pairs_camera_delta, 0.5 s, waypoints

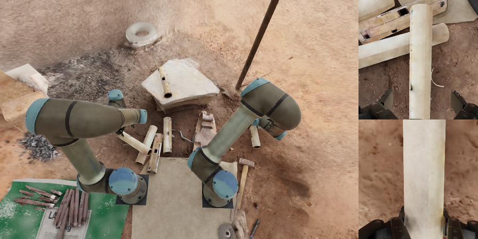R 548 55 1408, -1 50 87, -100 -4 1, 50. L -338 79 1230, 2 68 73, -58 61 -55, 87. Camera 1287, 1 -50 -87

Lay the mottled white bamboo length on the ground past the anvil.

R: position x=+0 y=+7 z=+10 rotation rx=-0.1 ry=+0.0 rz=+0.0 grip=-40 | L: position x=+0 y=+0 z=+0 rotation rx=-0.1 ry=+0.0 rz=+0.0 grip=-1
